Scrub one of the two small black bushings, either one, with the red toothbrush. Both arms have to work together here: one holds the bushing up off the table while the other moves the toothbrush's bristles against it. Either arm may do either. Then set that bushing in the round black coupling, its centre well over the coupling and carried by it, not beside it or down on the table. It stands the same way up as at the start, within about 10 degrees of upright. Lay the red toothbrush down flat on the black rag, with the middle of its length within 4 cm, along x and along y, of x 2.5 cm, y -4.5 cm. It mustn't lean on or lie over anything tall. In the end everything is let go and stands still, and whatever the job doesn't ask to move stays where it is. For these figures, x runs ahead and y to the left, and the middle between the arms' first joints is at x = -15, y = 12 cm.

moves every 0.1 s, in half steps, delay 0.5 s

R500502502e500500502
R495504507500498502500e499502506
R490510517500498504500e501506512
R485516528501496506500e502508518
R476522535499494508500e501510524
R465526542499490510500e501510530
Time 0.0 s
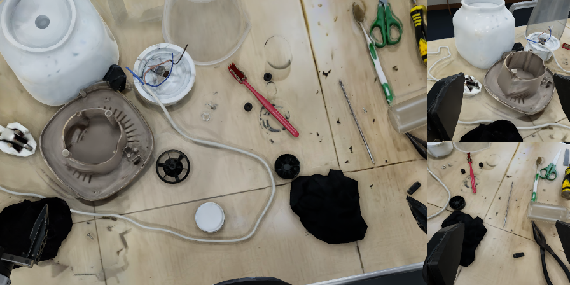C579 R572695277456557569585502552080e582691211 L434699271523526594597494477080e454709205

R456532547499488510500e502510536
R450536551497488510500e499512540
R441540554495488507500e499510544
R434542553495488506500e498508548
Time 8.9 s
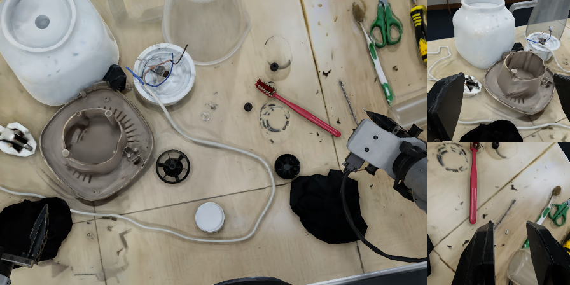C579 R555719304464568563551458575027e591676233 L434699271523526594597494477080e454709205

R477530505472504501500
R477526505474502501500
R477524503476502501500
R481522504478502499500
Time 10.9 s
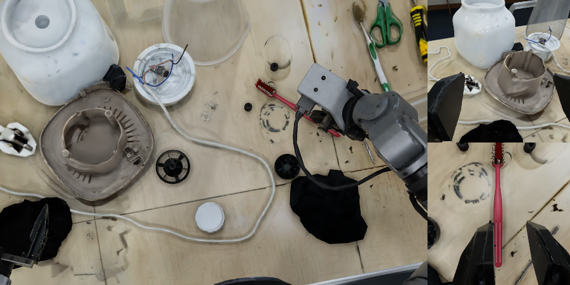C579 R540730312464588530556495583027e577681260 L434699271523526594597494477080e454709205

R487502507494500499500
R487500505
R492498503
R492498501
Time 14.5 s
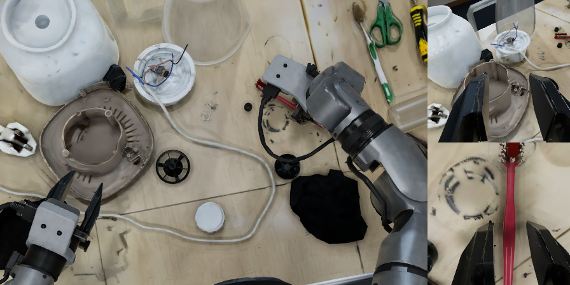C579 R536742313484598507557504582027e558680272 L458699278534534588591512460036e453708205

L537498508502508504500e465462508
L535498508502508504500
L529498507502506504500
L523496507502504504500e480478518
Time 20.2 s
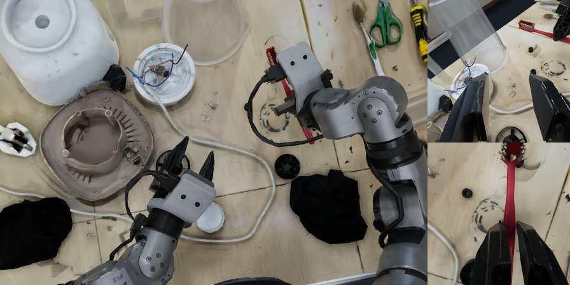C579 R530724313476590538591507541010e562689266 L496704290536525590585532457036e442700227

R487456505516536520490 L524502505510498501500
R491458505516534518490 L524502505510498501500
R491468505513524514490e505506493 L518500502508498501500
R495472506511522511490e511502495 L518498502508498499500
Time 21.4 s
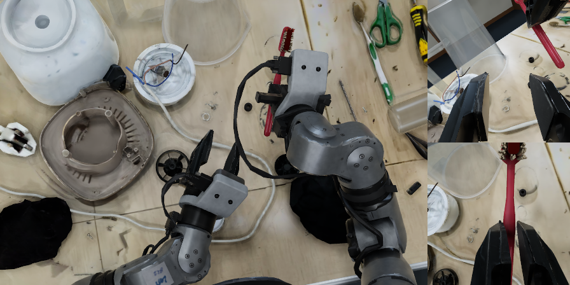C579 R523710314483573566596529493010e555700259 L505708294530516594587536466036e450706231

R486484498507508509490 L513500495502502498500
R490482501507510507500 L514498498
R490482501507510507490 L516496500506502499500
R490484499507510507490 L514494500506500501500
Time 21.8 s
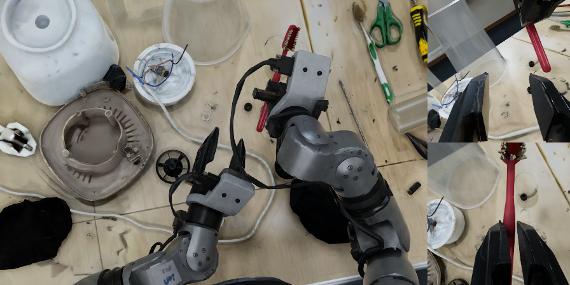C579 R523709314487571570594532486010e556700259 L506708294529513595587537468036e452706232

R486488496505508509490 L514494500506500501500
R492490497505506509490 L512492499
R490490497503504508504 L512496499
R492490499505504507490 L514496500506502499500
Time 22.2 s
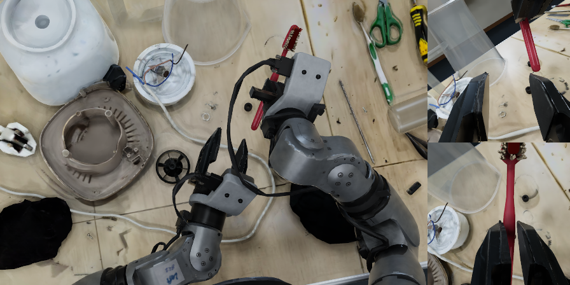C579 R522706314491568573592535479010e558697260 L507709295529513595587537468036e452706233

R494488499506506505500 L516496500506500499500
R494488499505506507490 L516494500508500499500
R496486500505506507490 L516492500506502499500
R492494497501502506490 L512492499506502499500
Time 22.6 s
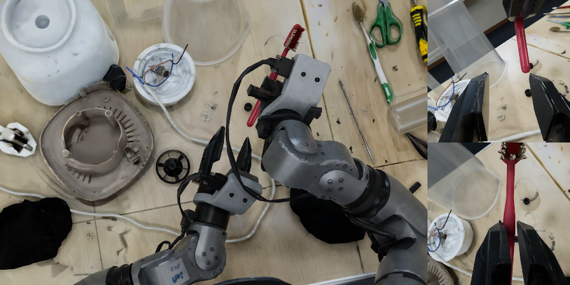C579 R521706314492567574590537476010e561694262 L508709295528511595588538470036e454707234

R496494500 L510492497
R496496500 L511492495
R498494502 L509492495
R498492502 L509492495
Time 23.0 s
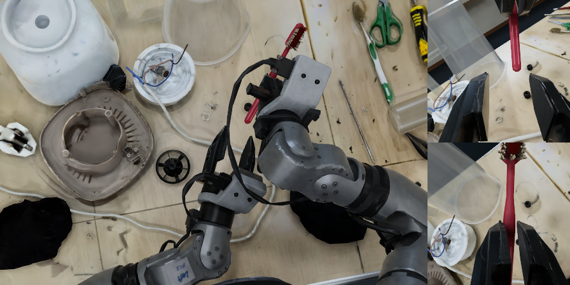C579 R520705314494565576588540473010e562691264 L509710296527510596588538471036e455708234

R498492502 L506492497
R498494500 L504494498
L502496498
hold
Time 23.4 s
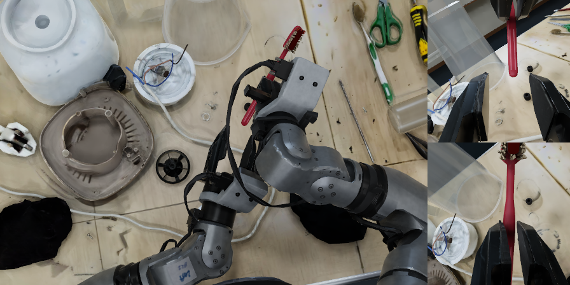C579 R520705314494565576587540472010e563690265 L510710296527509596588538472036e455708234

hold
hold
R500500500500500500504
R500500500500500500490 L504502515500500502492
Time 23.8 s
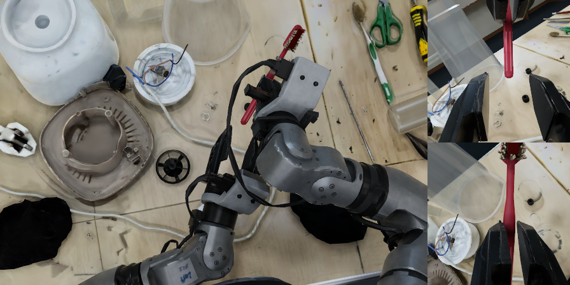C579 R520704314494564576587541473010e563690265 L511709295528508596588538471036e456708234

L507502529498500502492
L505506525
L501508524
L503508523
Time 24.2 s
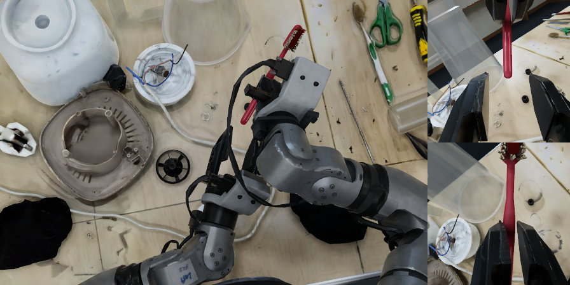C579 R520704314493564576587541473010e563689265 L511708295528507596588538471036e456708234

L503506525
L502504518
L502504518
L502502518
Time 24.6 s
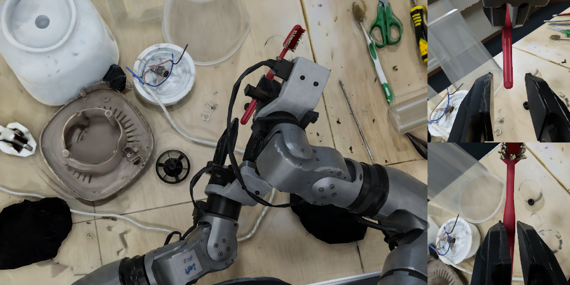C579 R520704314493564576587541473010e563689265 L512708299528507596587539471028e457708237

L502502518
L502502514
L501502512498500498494
L501502510500500498494
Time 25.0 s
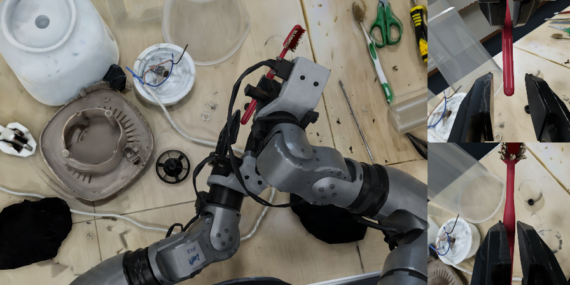C579 R520704314493564576587541473010e563689265 L513709302528508596587539471028e459707239

L499500508500500498474
L499498506500498500477
R500500500500500500504 L500496504500500500490
R500500500500500500490 L500498504500500500491
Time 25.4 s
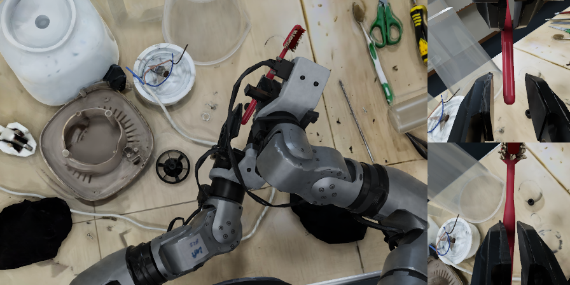C579 R520704314493564576587541473010e563689265 L514709304528508596587539471025e460707240

L498498504500500498491
hold
hold
hold
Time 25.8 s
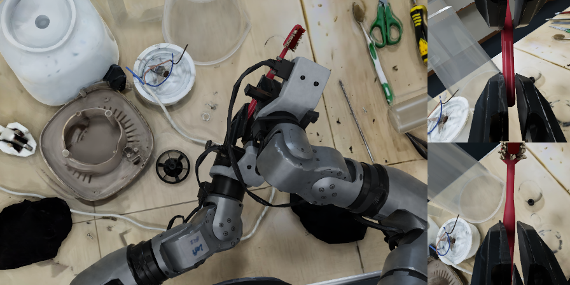C579 R520704314494564577587541473010e563689265 L514710305528508596587539471010e460707240

R500502500500500500504
R500502500500500500490
R500500500500500500518
R500500498498500500518
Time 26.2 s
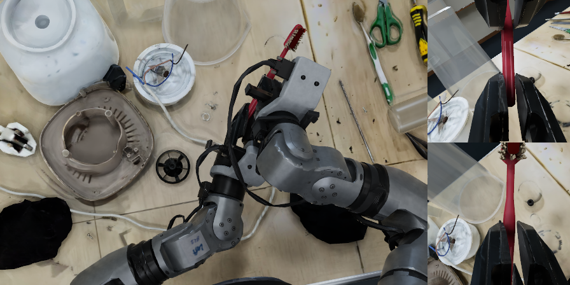C579 R520704314494564577587541473010e563689265 L514710305528508596587539471010e460707240

R500502498498500500514
L500504498
R511500495 L493510505
R521500492500498500500 L486514513
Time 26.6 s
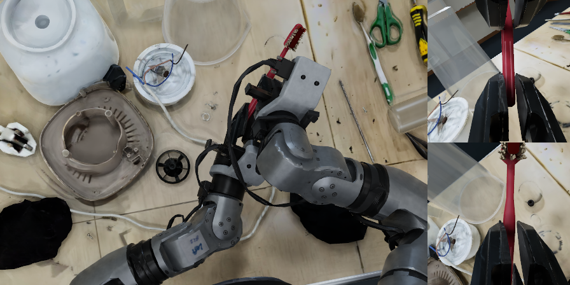C579 R520704314494564577587541473012e563689265 L514709305529508596587539471010e460707240

R521500492 L486514513
R522506501498490496500 L481510508498500502491
R518514504499482492500 L478506501498502502491
R517516506499484492500e524498485 L480504500
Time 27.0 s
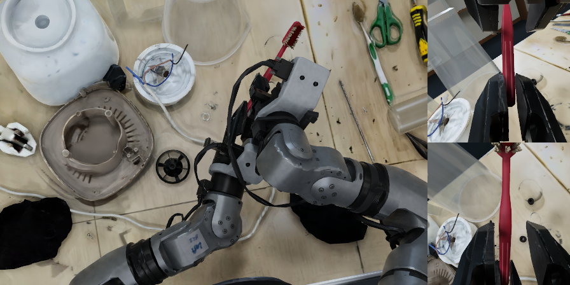C579 R520704313493564576587541473027e564689265 L513709306528507596588538471010e460707240

R513518508497482494500e518500486 L483502494496504504491
R515518512497482494500 L485502490493506505491
R517518510497482492500 L483502488493506505491
R519520510497482492500 L481500488493506505491
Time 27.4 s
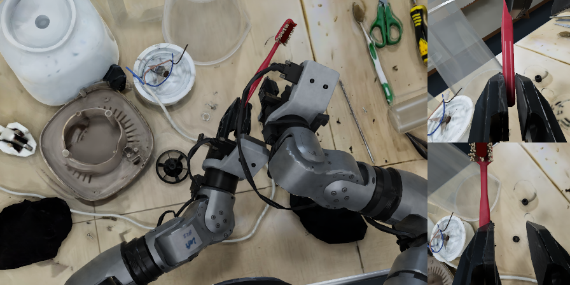C579 R523705313492565576589539476027e567688263 L510711308528508596587540471010e458706240

R519522512497480492500 L478500485493506507491
R519518512499484492500 L480502486493506507491
R519518512497484490500 L480502484493506505491
R517520512497482490500 L476500483493506505491
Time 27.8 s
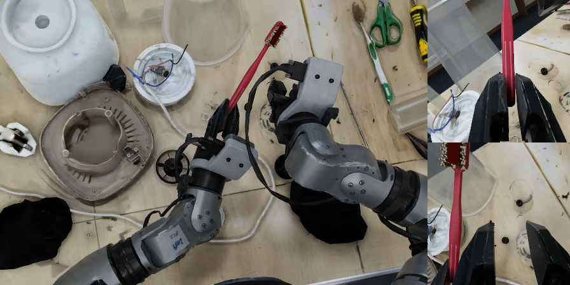C579 R526708314487566574593534486027e572688261 L506711307530511595585542469010e454704239

R519518512497484492500e503504494 L478500485493506505491
R513516514497482492500e498506498 L480500484493506507491
R512516518499480490500 L478502483493506507491
R516514516499484490500 L480502486493504507491
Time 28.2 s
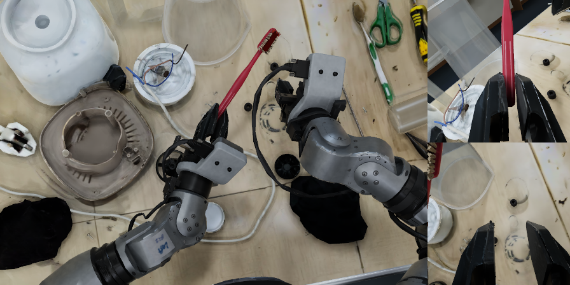C579 R528713316481568570596529497027e574687259 L502711305533515593582544464010e448702237

R514516518499482490500 L480502486493504505491
R510522519497478488500e491496511 L478502483493506507491
R508518517497482488500e489502511 L480504486493504507491
R504520517497480488500 L483502486493506505491e486490482
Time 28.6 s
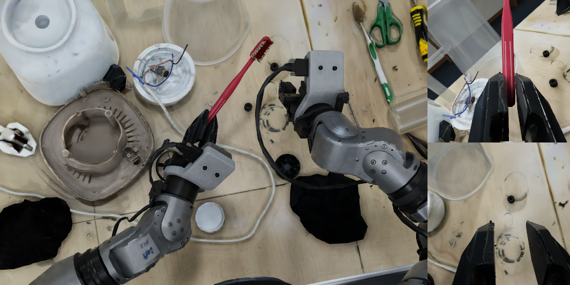C579 R530716317477571566597525507027e574687258 L499711302535519592579547460010e444699236

R501514522499478488500 L484504484493506505491e486490480
R502516520497480490500 L481502488495504507491
R502524516495480487500 L481500488497504510491
R496524518495478487500 L480506486493506509491
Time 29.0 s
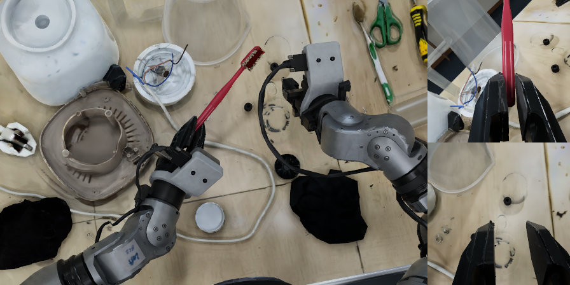C579 R531720320473573562596519519027e574685260 L495711300536524590575549456010e440695233

R496520520495478487500 L478508483493506509491
R496518518495480489500 L482510482491508509491
R498516516497482490500 L488510481491508509491
R498518514497484490500 L488510482491508511491
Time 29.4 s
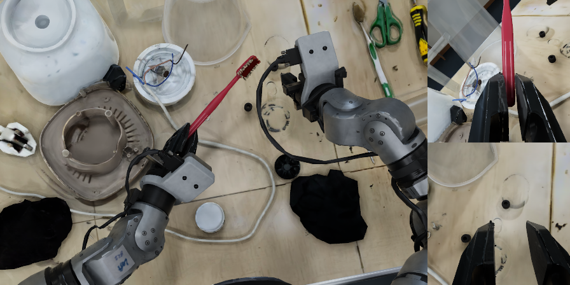C579 R530723323469576557594514532027e571684264 L492711297539528588572550452010e437692230

R498512514499486490500 L488512482491508511491
R503508510499492494500 L489510489495504507491
R503506510499494494500 L493510489495504507491
R499506512500492496500 L495510489493504507491
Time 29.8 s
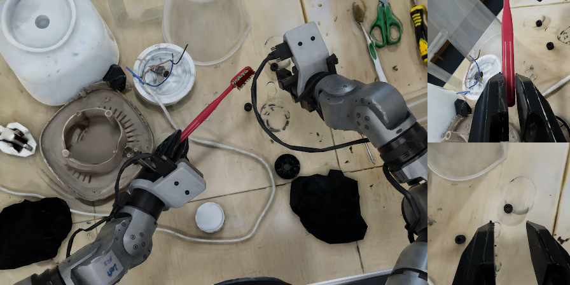C579 R528726326466579551589509544027e568681267 L489712295541535584566553447010e435688228

R498504514500492496500 L493514487493504509491
R501506512502492496500 L491516487493504509491
R499504512502494496500 L493516487493504507491
R499502512502494496500 L493514489493504507491
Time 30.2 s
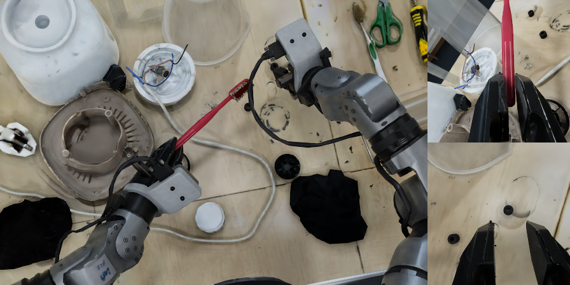C579 R528728327467581548586506550027e565679269 L488713293542539582561554443010e433686227

R499498512 L495510491495502506491
R503500510 L493510493497502508491
R501502508 L491510493497502508491
R499502508 L491510493497504510491
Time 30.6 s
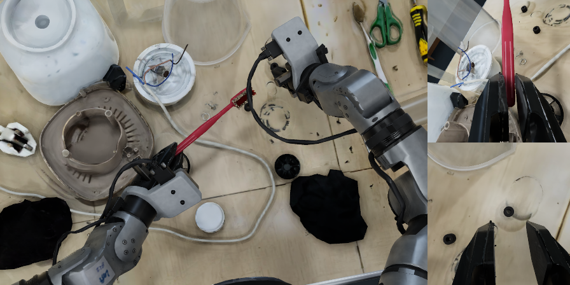C579 R527730328466583545584505554027e563679270 L487715291543543579558554439010e433684227

R501504508 L493510493495504507491
R503506506 L493510491495504507491
R504508504 L491512491495502509491
R502508504 L491510491497502510491
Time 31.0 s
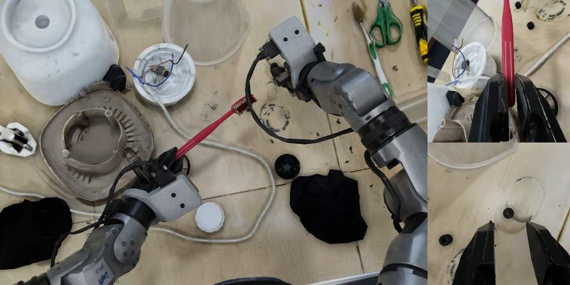C579 R527731329466583544583504556027e562679271 L487716289544546577555554437010e432683227

R501506506 L493510493497502508491
R503506506 L491510493497502508491
R504502504 L493508495497502506491
R504498504 L492506497
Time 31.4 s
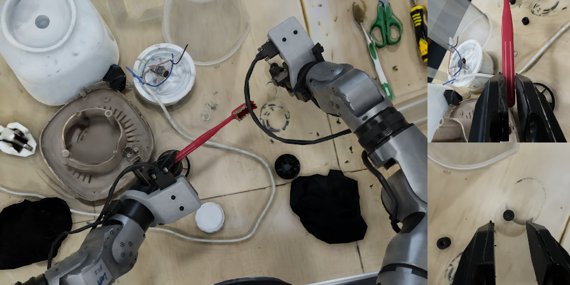C579 R527733329466583544583504556027e561679271 L487717288544549575552554434010e432682226

R504498504 L494504499
R504498504 L494504501
R502496504 L494504501
R502496504 L494504501
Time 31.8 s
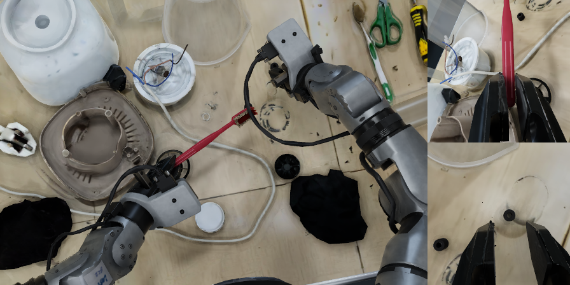C579 R527734329466583544583504556027e560680271 L487718287544551574549555432010e432682226

R502496504 L494504499
R502496504 L496502500
R502496502
R500498502
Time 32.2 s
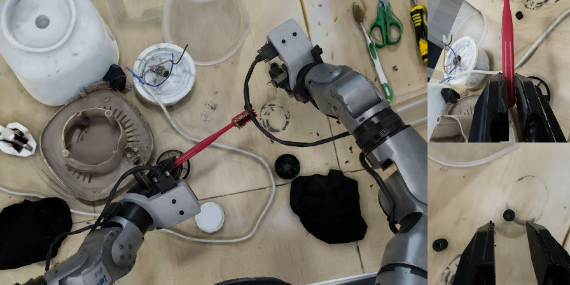C579 R527734330466583545583504556027e560680271 L486718287544552573548555432010e431681226

hold
hold
hold
hold
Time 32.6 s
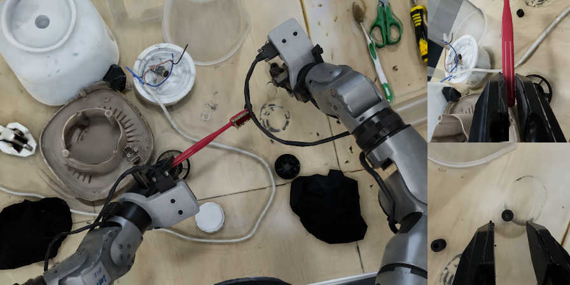C579 R527734330466583545583503556027e560680271 L486718287544552573548555432010e431681226

R496504504
R493506509
R492508513
R499506510
R501510506
R500512504
R495512506
R497510506
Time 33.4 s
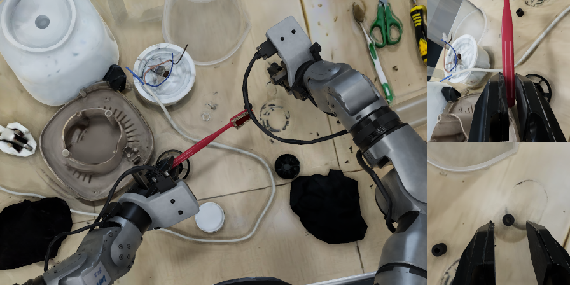C579 R526735331466582545583504556027e559680272 L486719287544552573548555432010e431681226

R498510504
R500508502
R498508502
R500510502
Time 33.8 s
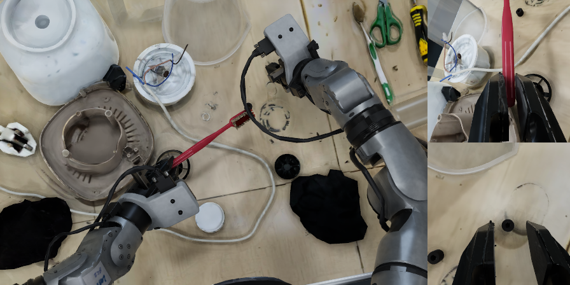C579 R525736332466582545583504556027e556680272 L486719287544552573548555432010e431681226

R500512502
R500512502
R500512502
R500510502
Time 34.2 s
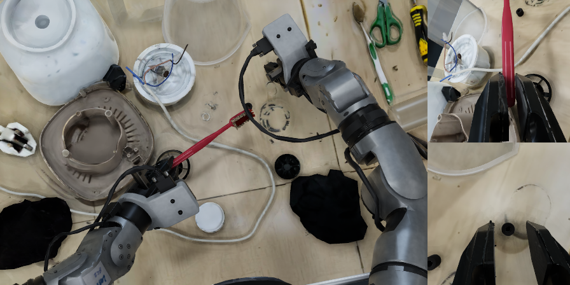C579 R525737333466582545583504556027e555681273 L486719287544552573548555432010e431681226

R500508502
R500510500
R500510500
R500506500
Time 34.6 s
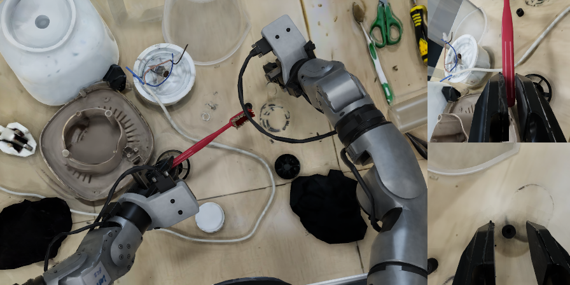C579 R525739333466582545583504556027e553681273 L486719287544552573548555432010e431681226

R502506498
R500502498500498498481
R500502498500498498481
R500502498500498498490
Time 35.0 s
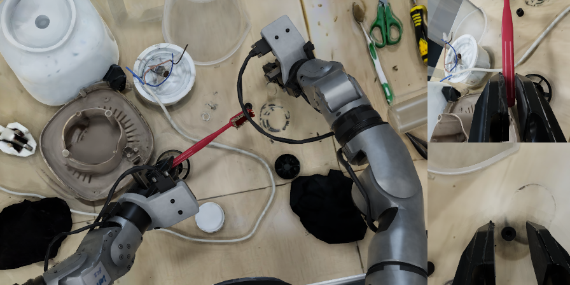C579 R525740334466582545583504556027e552682273 L486719287544552573548555432010e431681226

R502502498
hold
hold
R504502498500502500506
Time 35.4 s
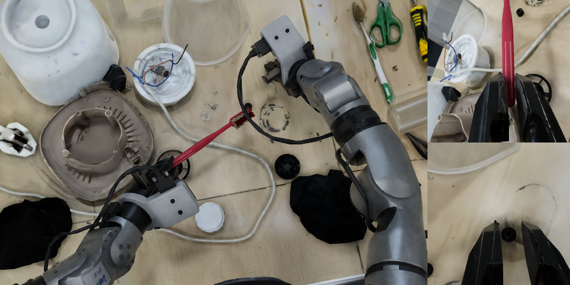C579 R525741334466582545583504556015e552682273 L486719287544552573548555432010e431681226

R504502498
R502502500
hold
hold
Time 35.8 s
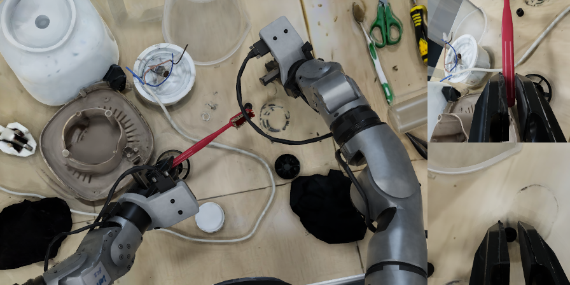C579 R524741334466582545582503557011e552682273 L486719287544552573548555432010e431681226

hold
hold
R500502500500500500514
R500502498500500500507
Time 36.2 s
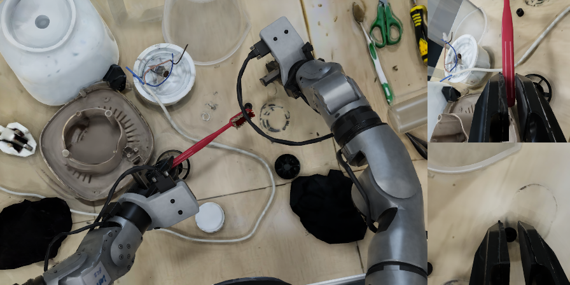C579 R525741334466582546582503557011e552682273 L486719287544552573548555432010e431681226

R500502496
R499500494
R502500496
R500500498
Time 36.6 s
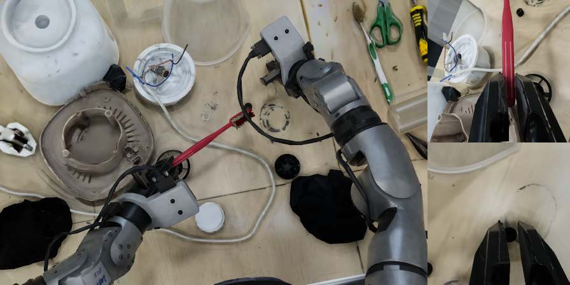C579 R525741334466582546583503556014e552682273 L486719287544552573548555432010e431681226

hold
hold
hold
hold
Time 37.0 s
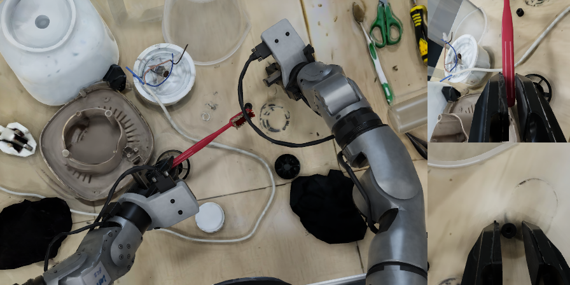C579 R526742333467583546583502556019e553682272 L486719287544552573548555432010e431681226

R498500500500500502489
R500500500500500502489
R500500500500500500495
hold
hold
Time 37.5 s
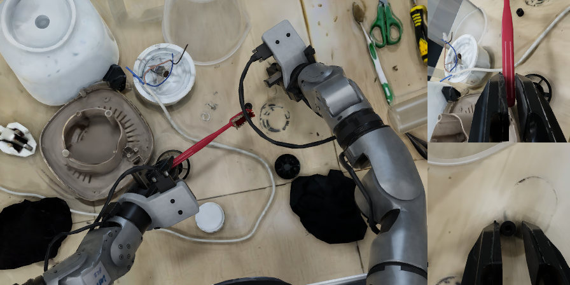C579 R526742333467582546583502556019e553683272 L486719287544552573548555432010e431681226

hold
R500500500500500500505
hold
hold
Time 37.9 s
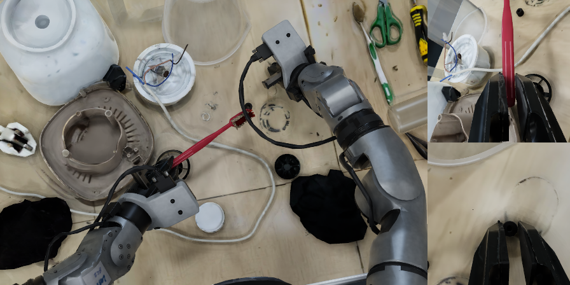C579 R526742333466582546583503556012e553683272 L486719287544552573548555432010e431681226

hold
R500492500
R500486500
R498472496
R499462494
R496446479
R490436465502498504500
R490432450507498507500
R484434444511496509500
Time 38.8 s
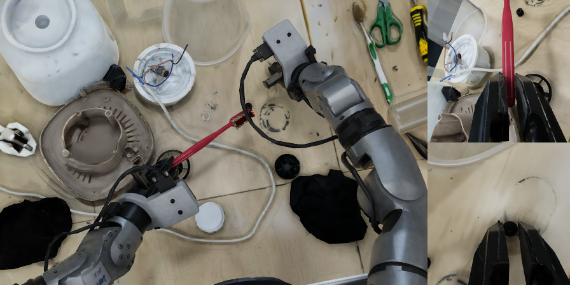C579 R526741332467582546583503556012e555682272 L486719287544552573548555432010e431681226

R475432439513494514500
R479428441515496514500
R481428439515498514500
R483426440515498514500
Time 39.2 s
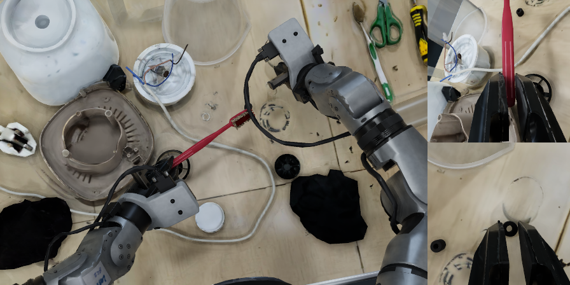C579 R528732329468582547584502555012e562680270 L486719287544552573548555432010e431681226

R488438450513498512500
R490450463511498509500
R492468481507500507500
R497482494504500504500e501508494
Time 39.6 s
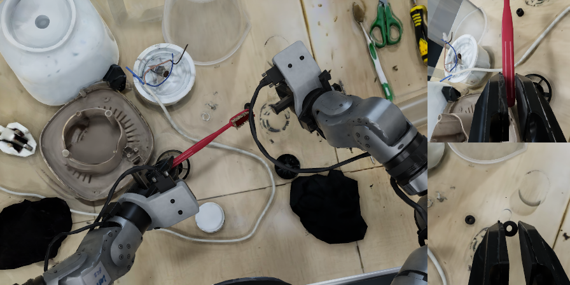C579 R526723318463578551583502556012e572681264 L486719287544552573548555432010e431681226

R500492502e496510498
R502494504
R504496504
R502496504
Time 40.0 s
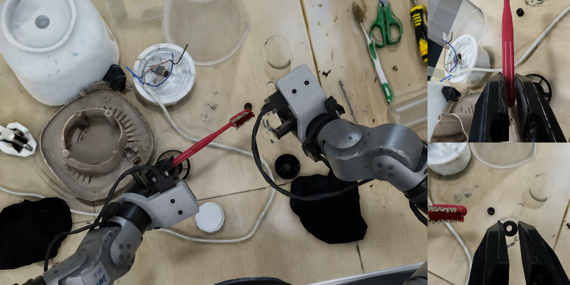C579 R525714309459573555582503558012e578680259 L486719287544552573548555432010e431681226

R502498504
hold
hold
hold
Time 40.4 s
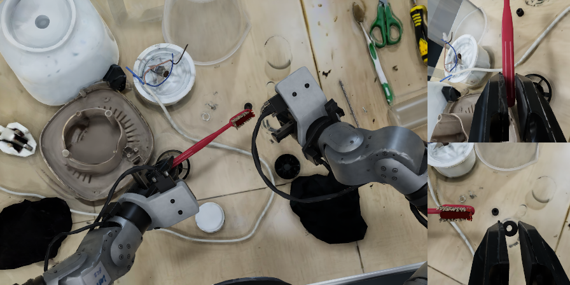C579 R524713309458572555581504558012e578681259 L486719287544552573548555432010e431681226

hold
hold
L513502510
L526502519
